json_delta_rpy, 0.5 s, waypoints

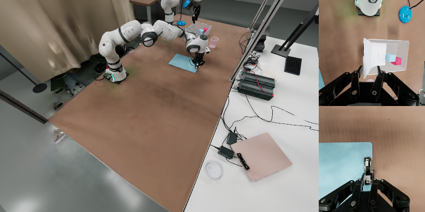R 623 4 22, -1 23 -97, 100 3 0, 26. L 369 460 243, 0 26 -97, 6 96 26, 53. Camera 857 -1151 898, -30 48 -82, 86 51 -1

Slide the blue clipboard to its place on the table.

{"right": {"position": {"x": 4.8, "y": 6.5, "z": -5.5}, "rotation": {"roll": 1.7, "pitch": 0.0, "yaw": 0.0}, "grip": 0.01}, "left": {"position": {"x": 1.2, "y": 0.7, "z": 1.9}, "rotation": {"roll": -0.1, "pitch": -1.1, "yaw": -1.8}}}
